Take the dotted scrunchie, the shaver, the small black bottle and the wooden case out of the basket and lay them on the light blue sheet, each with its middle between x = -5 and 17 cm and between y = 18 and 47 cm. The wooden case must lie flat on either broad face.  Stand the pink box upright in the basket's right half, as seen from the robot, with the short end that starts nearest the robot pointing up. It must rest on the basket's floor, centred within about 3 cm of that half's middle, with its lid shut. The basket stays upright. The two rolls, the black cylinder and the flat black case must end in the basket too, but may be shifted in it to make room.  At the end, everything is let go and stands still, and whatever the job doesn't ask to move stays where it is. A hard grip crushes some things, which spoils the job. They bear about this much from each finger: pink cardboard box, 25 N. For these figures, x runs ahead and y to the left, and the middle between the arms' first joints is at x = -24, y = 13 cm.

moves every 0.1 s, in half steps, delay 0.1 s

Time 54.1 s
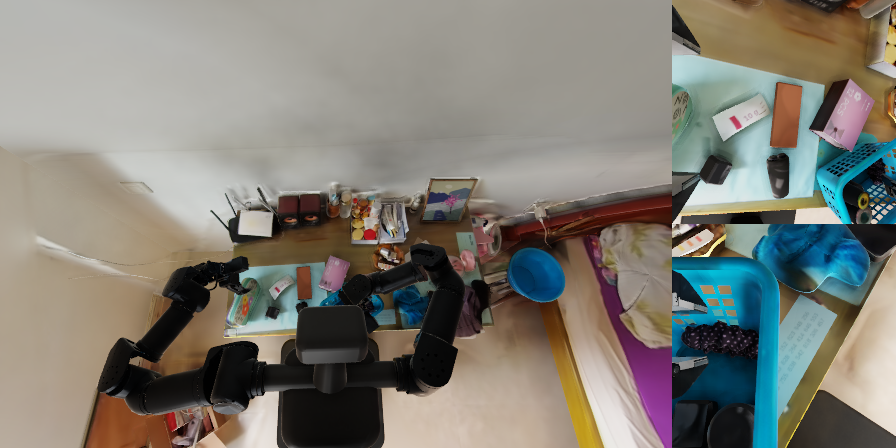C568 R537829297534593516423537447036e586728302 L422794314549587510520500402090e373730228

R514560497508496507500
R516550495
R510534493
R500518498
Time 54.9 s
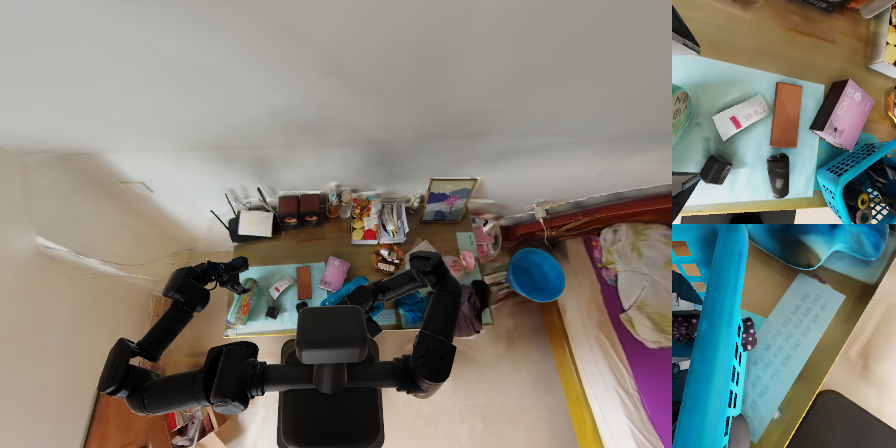C568 R539840296530593520423536447036e586734299 L422794314549587510520500402090e373730228

R496506496
R496504496
R496504496
R498494498
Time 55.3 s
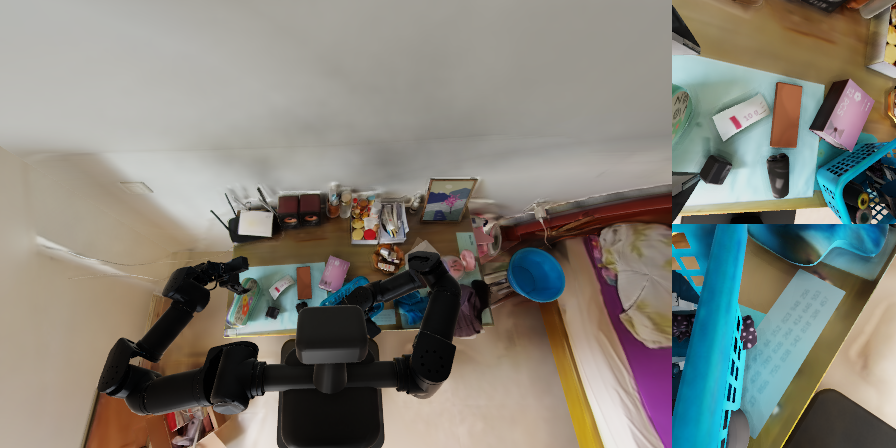C568 R538840296530593520423536447036e585734299 L422794314549587510520500402090e373730228

R500484498
R506486506
R515494513
R511506511
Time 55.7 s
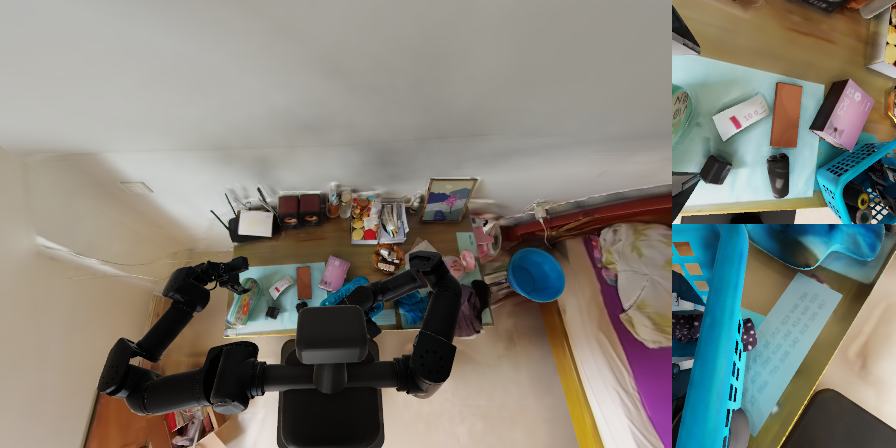C568 R538838296530593520423536447036e586734299 L422794314549587510520500402090e373730228

R506512504
R502516500
R500518498
R500512498
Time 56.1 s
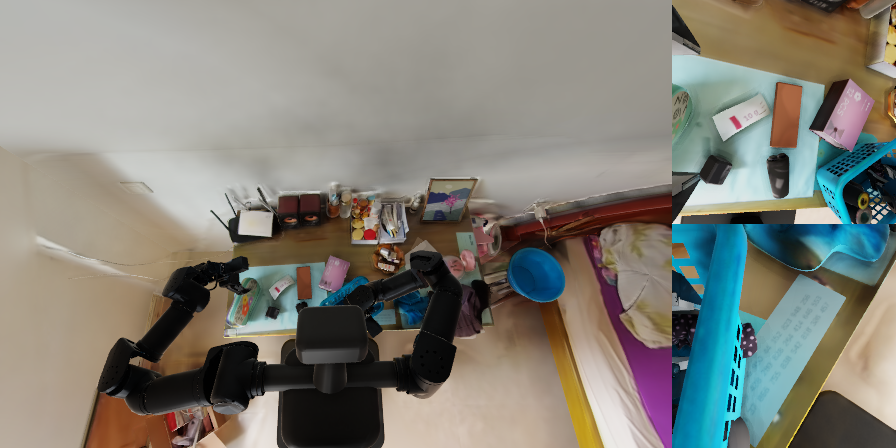C568 R539840297530593520423536447036e586734299 L422794314549587510520500402090e373730228

R498506496
R496504494
R494504494
R494504492
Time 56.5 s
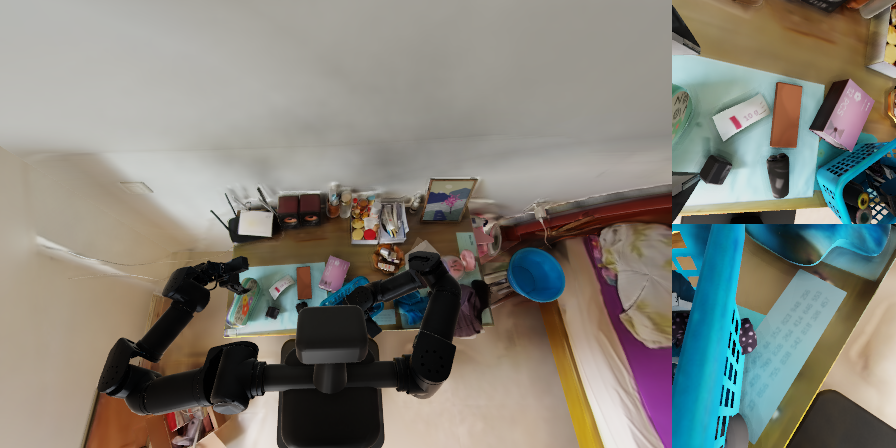C568 R538841296530593520423536447036e585735299 L422794314549587510520500402090e373730228

R496502496
hold
hold
hold
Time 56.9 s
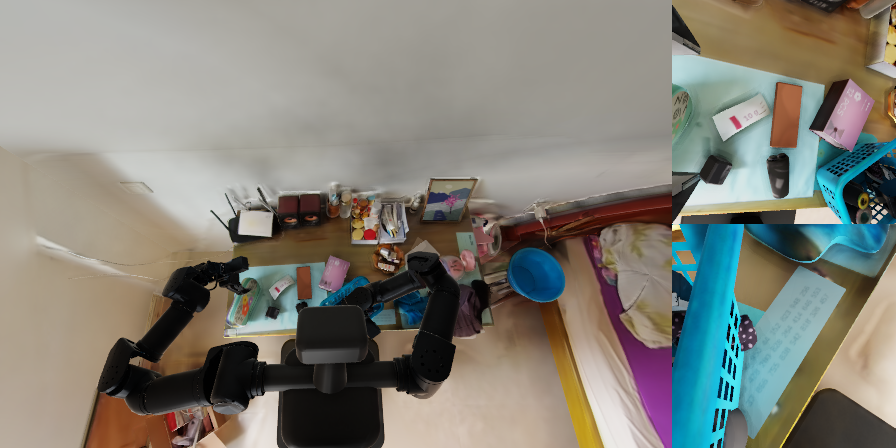C568 R538841296530593520423536447036e585735299 L422794314549587510520500402090e373730228

R500508500
R502514500
R502512500
R502512500
R502516500
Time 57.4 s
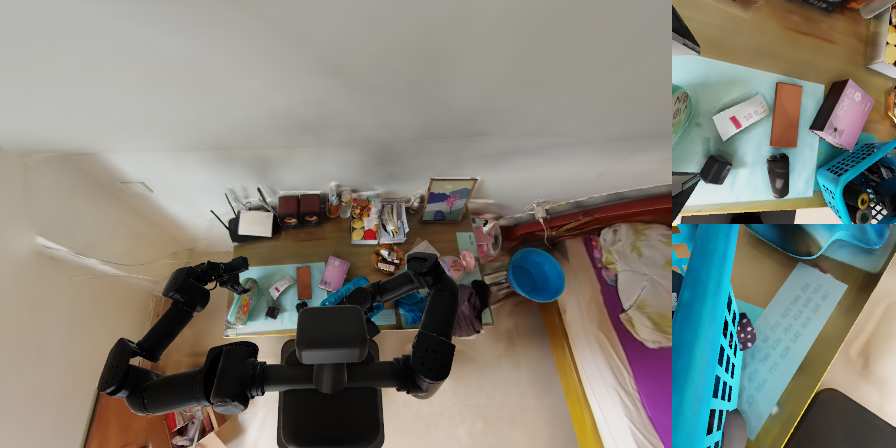C568 R538843296530593520423536447036e584736299 L422794314549587510520500402090e373730228

R504514498
R502508498
hold
R502502500500500500494
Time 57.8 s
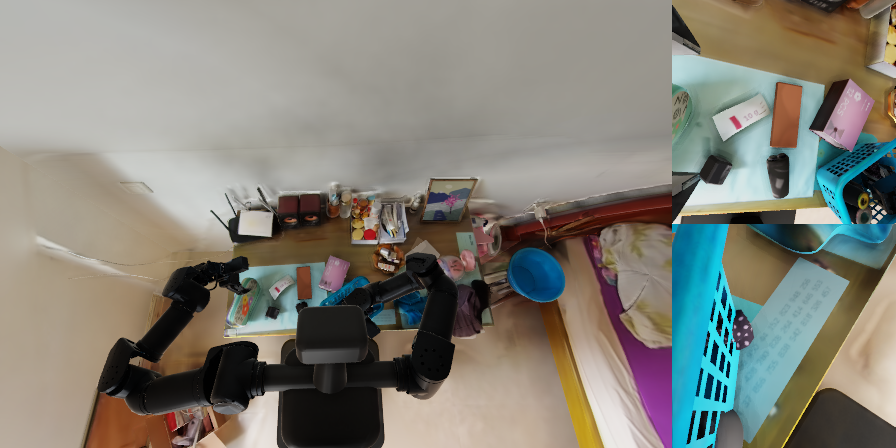C568 R538845296530593520423536447036e583737299 L422794314549587510520500402090e373730228

R502500500500500500494
R502500500500500500487
R502500500500500500487
R502500500500500500487
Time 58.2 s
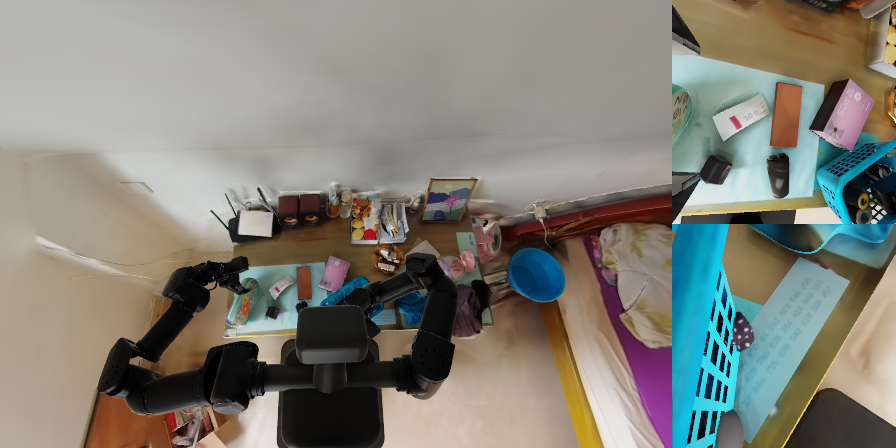C568 R538845296530593520423536447026e583737299 L422794314549587510520500402090e373730228

R500500500500500500487
R500500500500500500488
R500500500500500500490
R500500500500500500491
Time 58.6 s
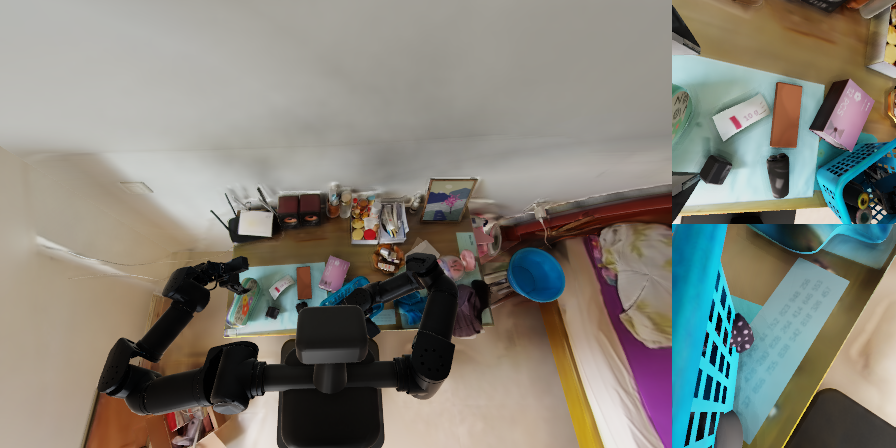C568 R538845296530593520423536447015e584737299 L422794314549587510520500402090e373730228

R500500500500500500494
R500500500500500500494
R500500500500500500504
hold
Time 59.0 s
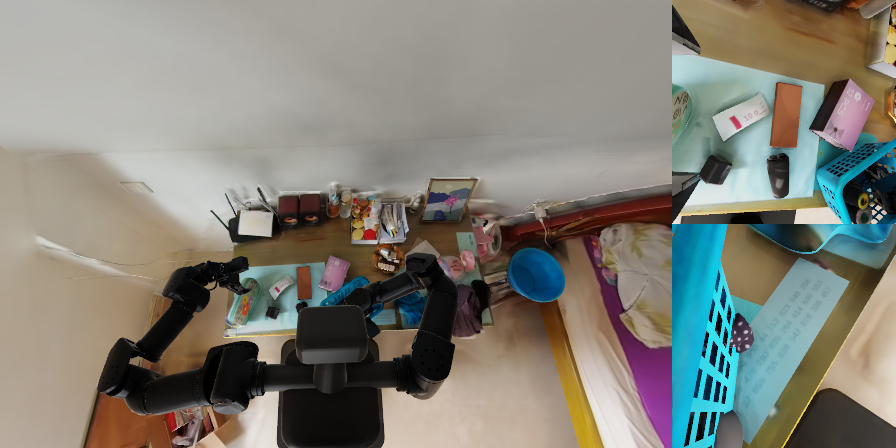C568 R538845296530593520423536447015e584737299 L422794314549587510520500402090e373730228

hold
hold
R494476500
R490452503
R485424509498500500500
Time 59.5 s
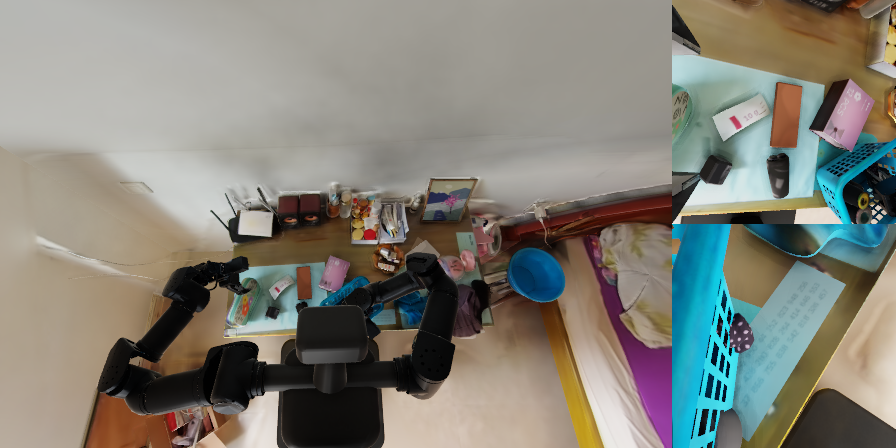C568 R538842295530593520423536447015e584735299 L422794314549587510520500402090e373730228

R487408511496498500500
R489394513488492499500
R495386510478490495500
R477388519476492499500
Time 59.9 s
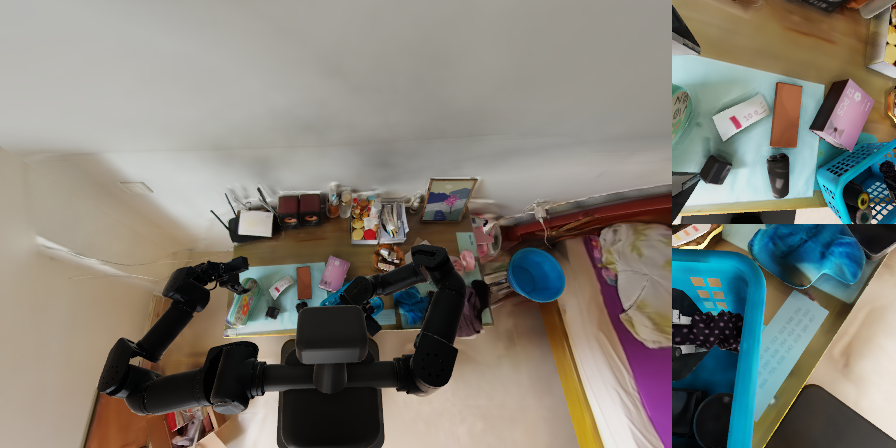C568 R537824294532594511426532441015e586726302 L422794314549587510520500402090e373730228

R461392520476494503500e489442519
R441430520487502509500e479474513
R427468519497510512500
R424484507495512512500
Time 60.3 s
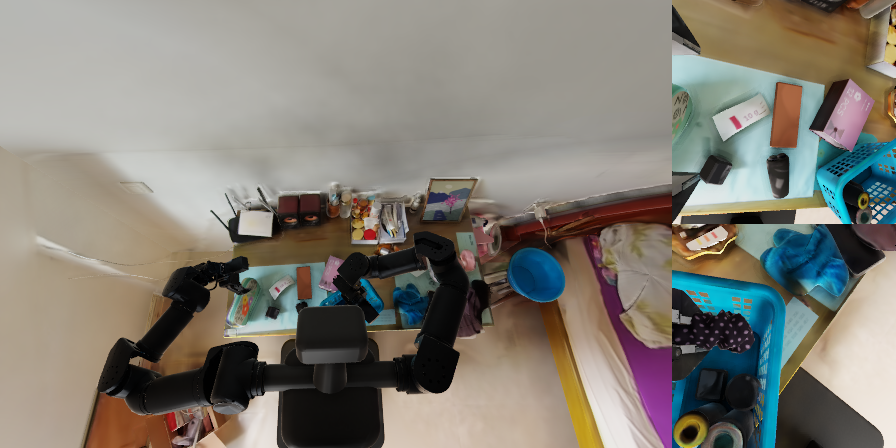C568 R528807296529596497425521437015e584717306 L422794314549587510520500402090e373730228

R424494505495512512500
R424500505497514514500
R424502501497514514500
R452500499498508508500
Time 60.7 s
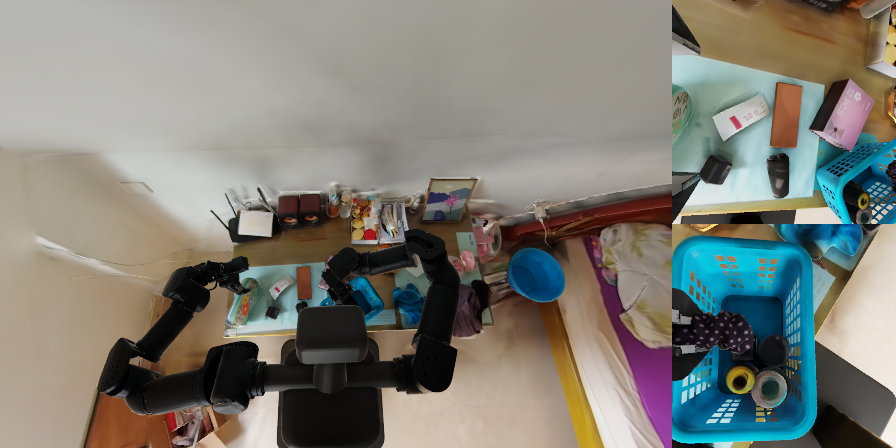C568 R513806297519598492418512444015e577718308 L422794314549587510520500402090e373730228

R452500499498508508500
R436502502499512510500
R422500503497514514500e470534498
R450500499496508508500e484530495
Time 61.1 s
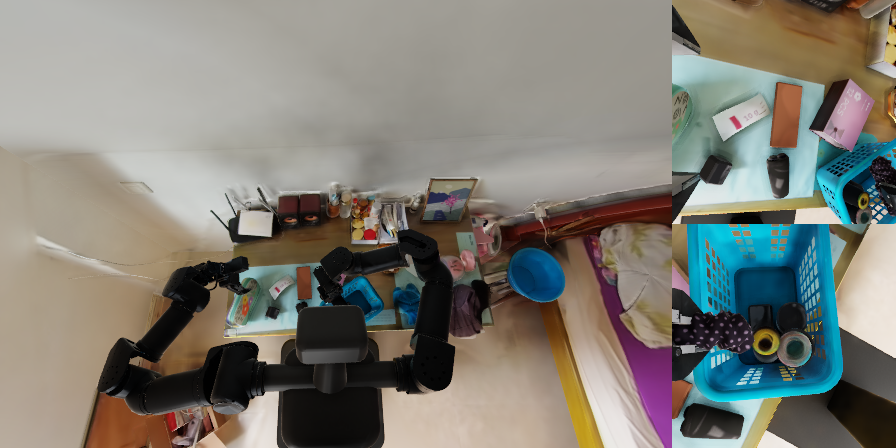C568 R502806297512599490413505450015e572721308 L422794314549587510520500402090e373730228

R452504497498510508500
R436508498499514512500
R424508497497514516500
R454504497499508510500
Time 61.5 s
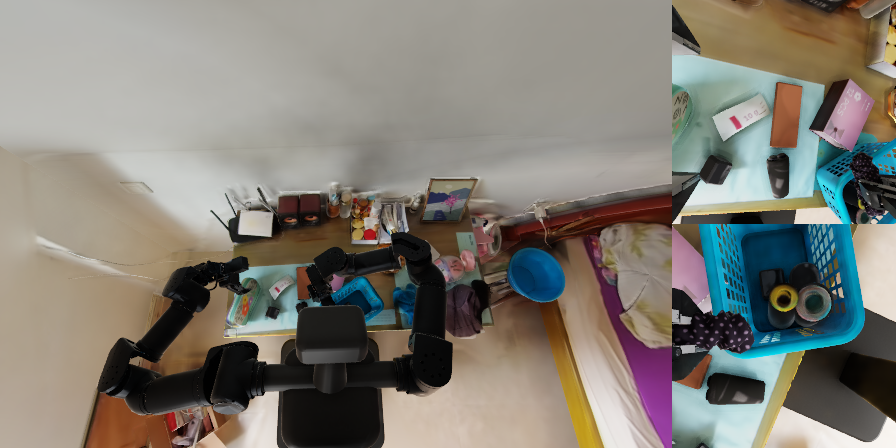C568 R490807297503599488409498458015e568727308 L422794314549587510520500402090e373730228

R456512495499510510500
R439522494499514514500e479544485
R429526488499516514500e475554480
R455516487497510510500
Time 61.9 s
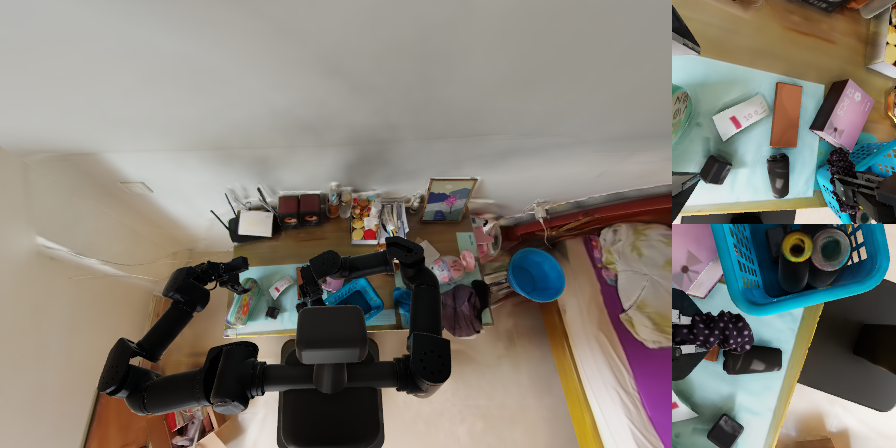C568 R479810297494599489406490466015e564732306 L422794314549587510520500402090e373730228

R459522484497510512500
R449536491501516514500
R443544481499518516500
R465528482499510510500
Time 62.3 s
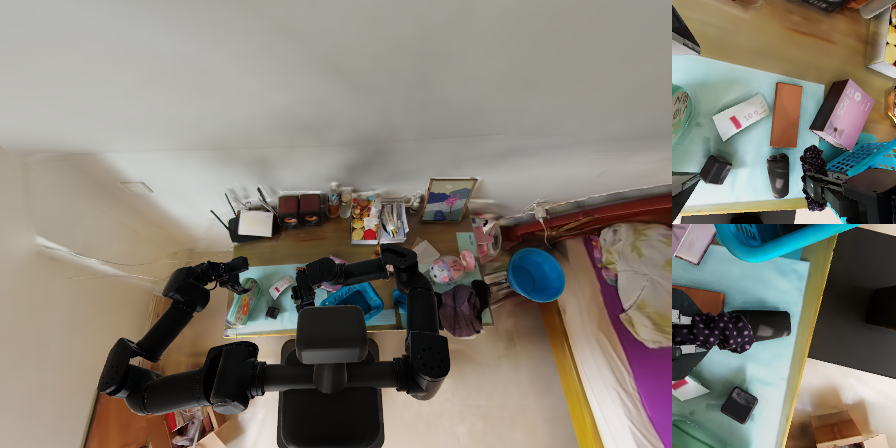C568 R468816296482598490405480476015e561739303 L422794314549587510520500402090e373730228

R471534482498510508500
R459546484501514514500e488552467
R456556475501516514500e487562457
R472536476496512508500
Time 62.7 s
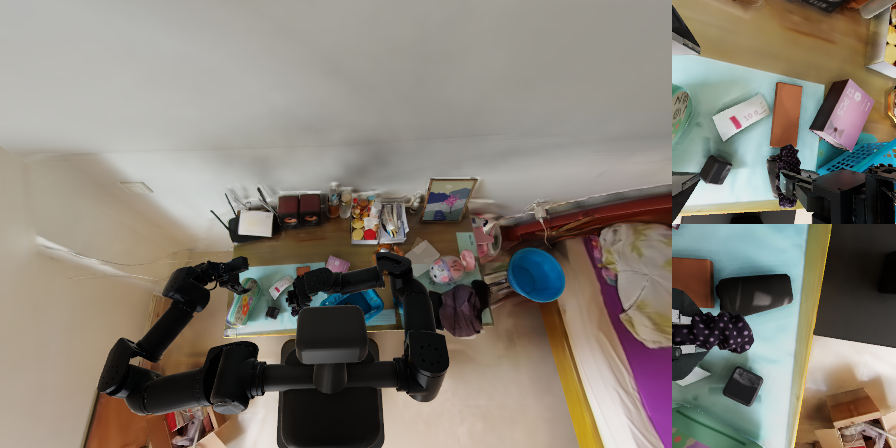C568 R461824294473596494405472484015e558747298 L422794314549587510520500402090e373730228

R471534478497510510500
R461544486501514514500
R465550478501514512500
R475538478498510508500
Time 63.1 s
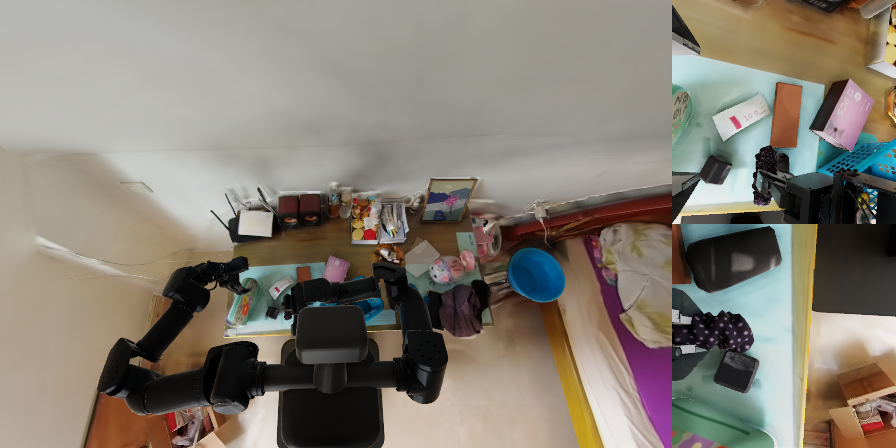C568 R454832291464593497407464492015e556754292 L422794314549587510520500402090e373730228

R487534487498506502500
R492534495e490524475
R496530496e493522476
R496524494498502502500
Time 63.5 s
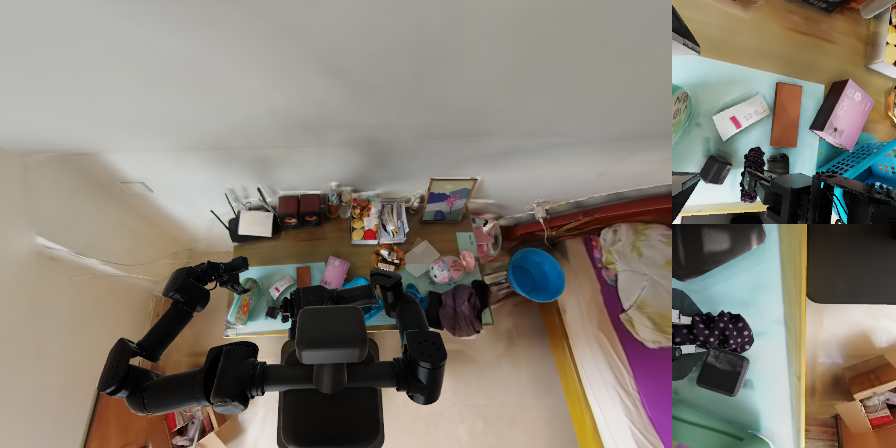C568 R451839289462592498408462495015e553759288 L422794314549587510520500402090e373730228

R496518498
R498516498
R498516496
R498516496500502500500
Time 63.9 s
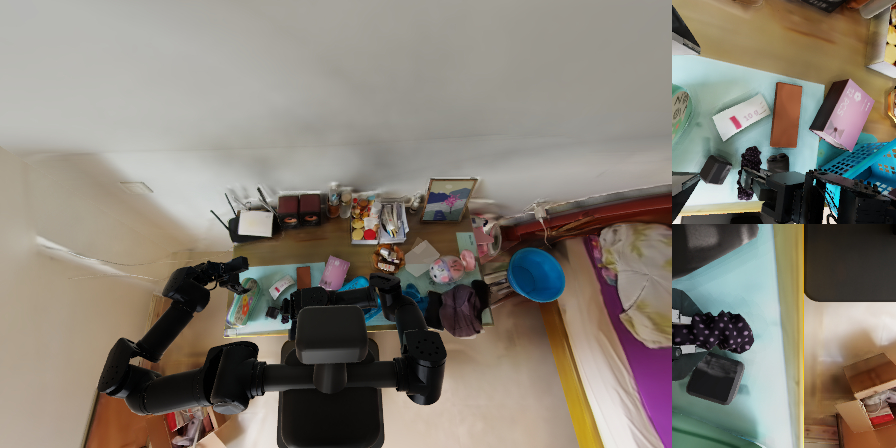C568 R450842289461592498408461496015e552760286 L422794314549587510520500402090e373730228

R498516496e497514484
R498512496
R498504498
hold
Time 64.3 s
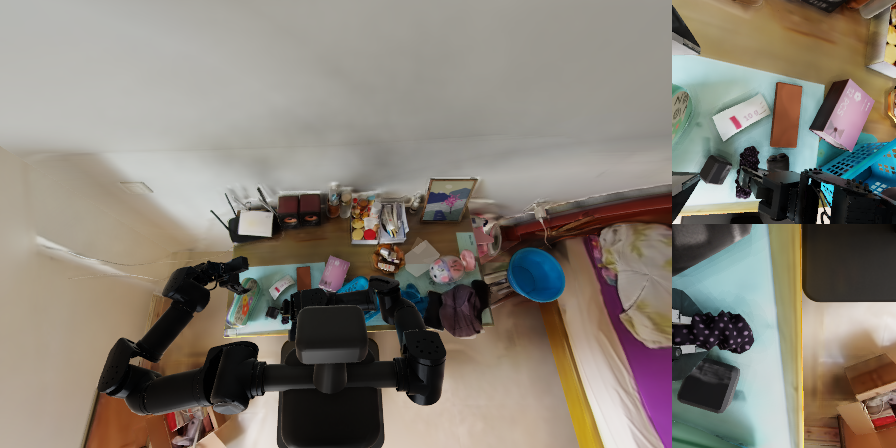C568 R450845288461592499408461497015e551762284 L422794314549587510520500402090e373730228

hold
hold
R498500500498500502520
R498500500498500502520
R500500500500500500514
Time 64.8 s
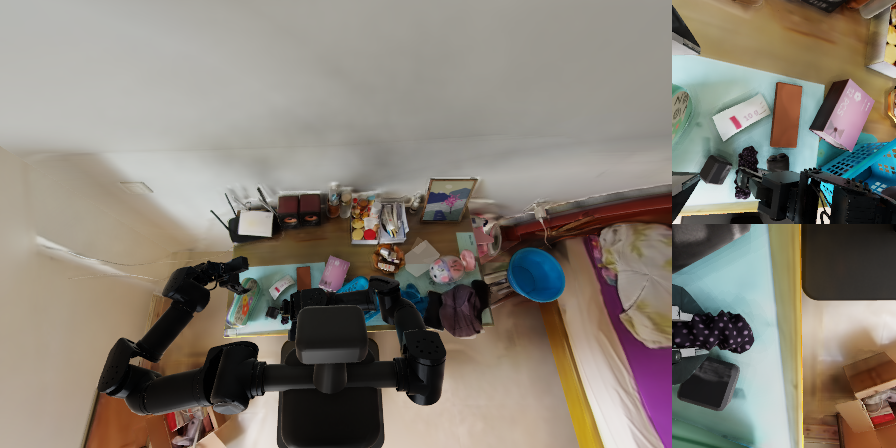C568 R450845288460592498408460497025e551762284 L422794314549587510520500402090e373730228

hold
hold
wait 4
R510470499
R520440503
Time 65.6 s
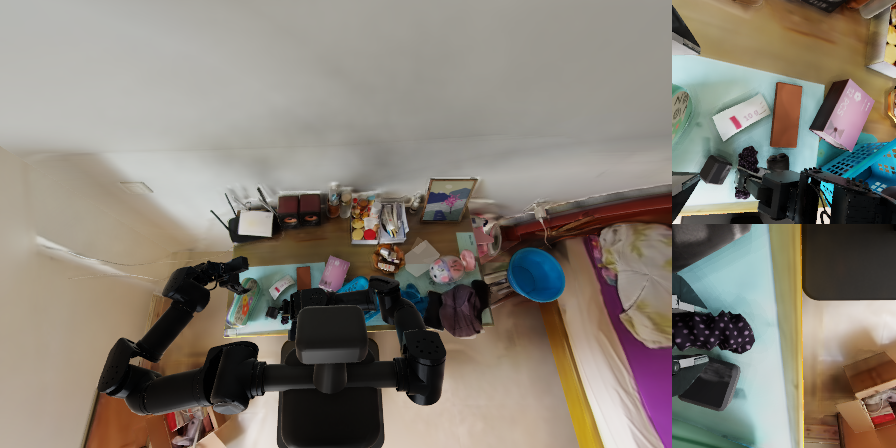C568 R450844288461592498408461497033e552762284 L422794314549587510520500402090e373730228

R534424534498506496515
R546426559497510490515
R546444569499512490527
R544460565500512492520
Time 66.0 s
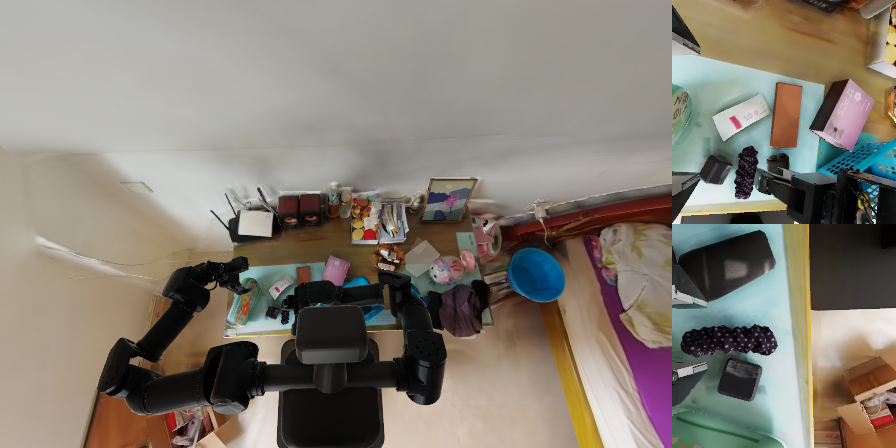C568 R458831293465594497406465501049e560758288 L422794314549587510520500402090e373730228

R546470561497510490512
R531480542498506494500
R533488544500508494516e516494503
R545492547497510490516e520492505
